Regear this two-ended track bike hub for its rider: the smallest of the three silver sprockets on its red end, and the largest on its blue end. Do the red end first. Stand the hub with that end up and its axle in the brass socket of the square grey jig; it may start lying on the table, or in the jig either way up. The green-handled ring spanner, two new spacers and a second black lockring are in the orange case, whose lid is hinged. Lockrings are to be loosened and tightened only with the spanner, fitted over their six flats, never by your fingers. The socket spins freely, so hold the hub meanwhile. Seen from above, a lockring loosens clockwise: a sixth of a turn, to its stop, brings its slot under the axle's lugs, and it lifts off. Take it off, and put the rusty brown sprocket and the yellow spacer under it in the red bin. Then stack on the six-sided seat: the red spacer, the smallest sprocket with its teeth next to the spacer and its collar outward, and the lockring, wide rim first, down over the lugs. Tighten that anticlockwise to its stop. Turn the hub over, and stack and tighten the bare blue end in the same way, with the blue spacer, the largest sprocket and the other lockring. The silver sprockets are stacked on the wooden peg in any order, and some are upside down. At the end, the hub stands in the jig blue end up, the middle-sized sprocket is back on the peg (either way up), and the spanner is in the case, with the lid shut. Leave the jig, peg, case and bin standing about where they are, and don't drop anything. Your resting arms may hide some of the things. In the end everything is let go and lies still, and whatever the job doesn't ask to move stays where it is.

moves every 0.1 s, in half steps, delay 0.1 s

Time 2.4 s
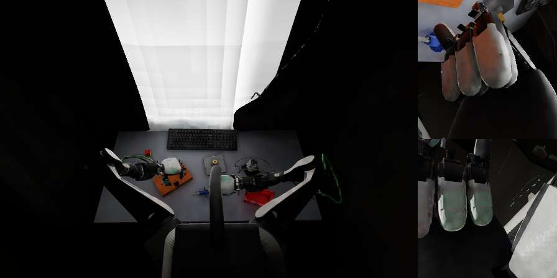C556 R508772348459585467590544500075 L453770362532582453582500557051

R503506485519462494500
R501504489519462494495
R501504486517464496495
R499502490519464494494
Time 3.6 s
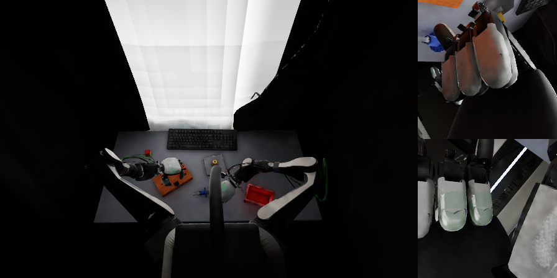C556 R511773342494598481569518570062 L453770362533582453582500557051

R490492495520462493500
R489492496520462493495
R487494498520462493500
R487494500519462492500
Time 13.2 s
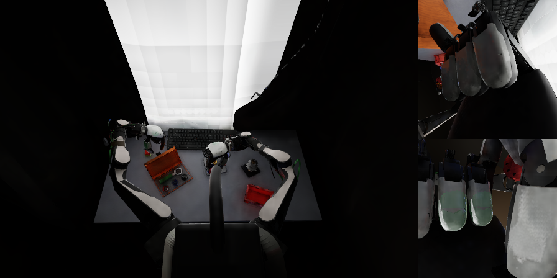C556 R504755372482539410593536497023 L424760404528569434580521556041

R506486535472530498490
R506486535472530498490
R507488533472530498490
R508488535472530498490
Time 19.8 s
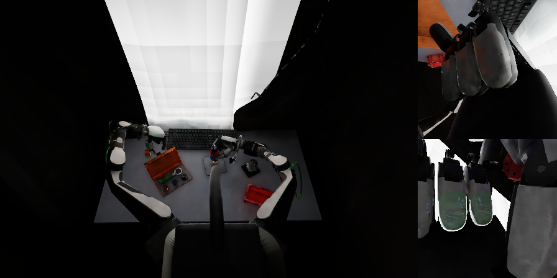C556 R508759396426481435566501425023 L427760403534569436575521563041

L499478474505460509500
L503476466504458507500
L503476463505458509500
L508478459508460509496
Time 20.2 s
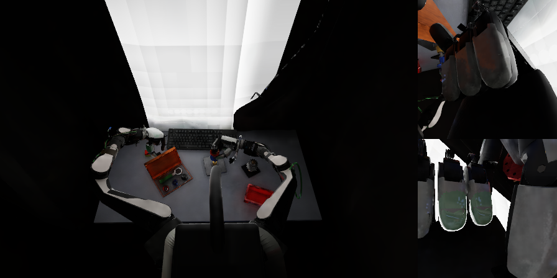C556 R508759396426481435566501425023 L428757399546572448554523581041

L511482457508460509500
L518488453505460509500
L522494452505462509500
L529502454506466510500
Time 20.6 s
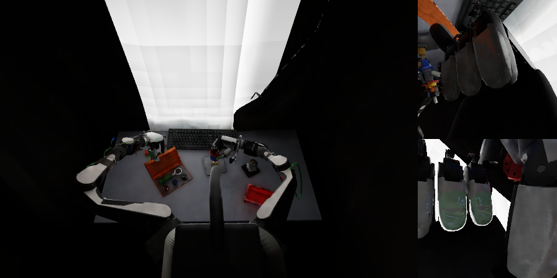C556 R508759396426481435566501425023 L432754392554577465529522593041

L535508455505464509500
L535518457505464509500
L533524462503464510500
L523534468506468516495
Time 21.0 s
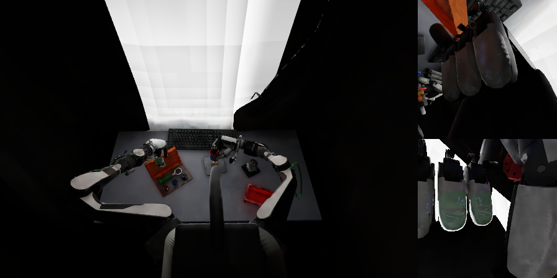C556 R508759396426481435566501425023 L438756385556580481504520598041

L521538472506464513495
L514544473506466516495
L511546473506466516500
L505548472504464515500
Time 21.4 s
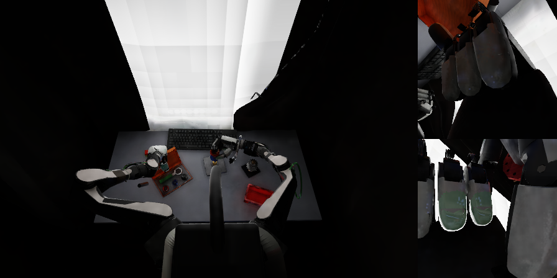C556 R508759396426481435566501425023 L440762381550586500478513597037

L504550471504464515500
L504550471506466513500
L504548471506470513500
L506536476502482509500
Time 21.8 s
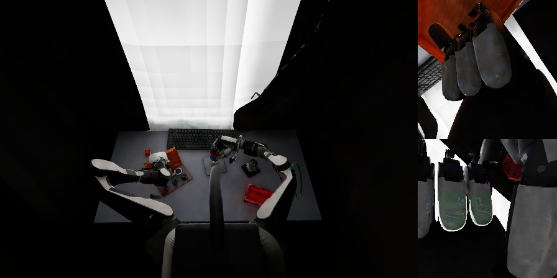C556 R508759396426481435566501425023 L439770377540590516454505588036

L506530482501488504500
L504526489503490503500
L495526491502492506500
L499522493501494504500
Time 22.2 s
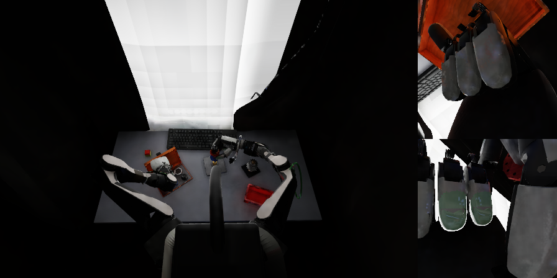C556 R508759396426481435566501425023 L440775374536591521446501584036

L501520492500494503500
L499518496
L497518497
L497518497
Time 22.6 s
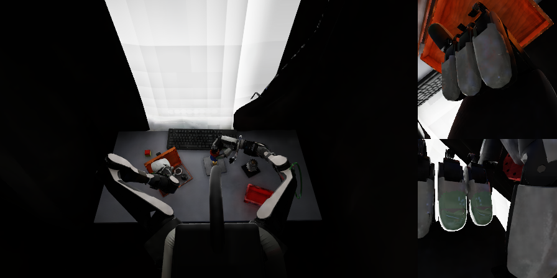C556 R508759396426481435566501425023 L440779373534591523443500582036

L499512498
L499506498
hold
hold
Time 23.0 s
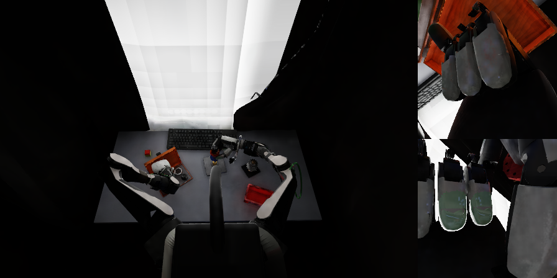C556 R508759396426481435566501425023 L440781373534591523443501582036

L496500501
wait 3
L497502500
L497504500
L494512500
L496516501
L499514498
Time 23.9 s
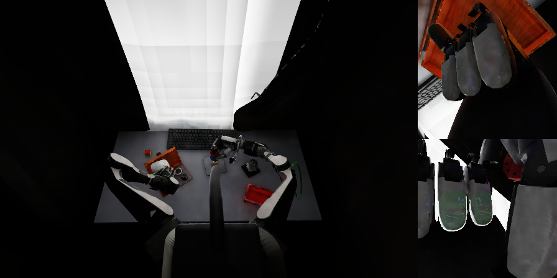C556 R508759396426481435566501425023 L439782373533591523443500582036

L502512499
L502514499
L502518499
L502514499
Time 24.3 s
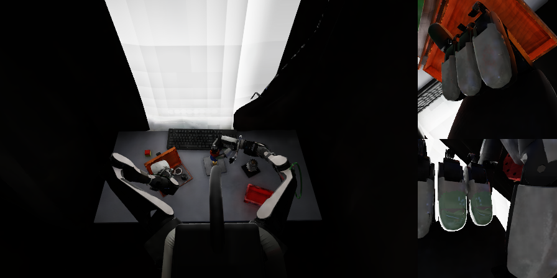C556 R508759396426481435566501425022 L439784373533591523443500582036

L502510499
L502510499
L502508499500500500474
L502504499500500500474
